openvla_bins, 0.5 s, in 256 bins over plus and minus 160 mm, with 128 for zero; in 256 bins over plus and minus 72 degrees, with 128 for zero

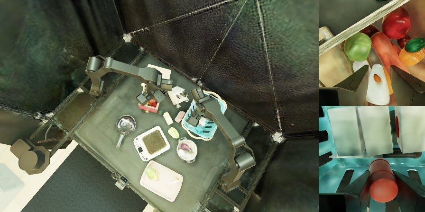R 222 33 925, 3 14 99, -54 84 -10, 21. L -48 -57 928, -6 33 94, -71 64 -27, 22. Camera 971, 0 -26 -96

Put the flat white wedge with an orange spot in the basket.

128 129 133 128 128 128 103 127 129 132 128 128 128 0
